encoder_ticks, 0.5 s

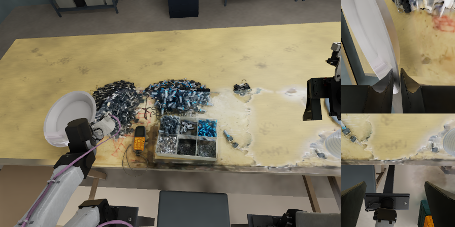R joints -10 86 110 -88 -5 -11, 274 -353 303, 43 1 -90, 2 -100 1, 87. L joints 8 60 29 -7 -22 60, 278 442 130, 68 47 -57, -32 -51 -80, 9. Camera -1 -2 772, 51 12 -85, 6 -99 -10
1931,3030,3295,1044,1995,1927,87,2135,2731,2381,1970,1799,2734,9

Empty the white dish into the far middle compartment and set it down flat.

1931,3030,3295,1044,1995,1927,87,2253,2911,2289,2212,1719,2824,0
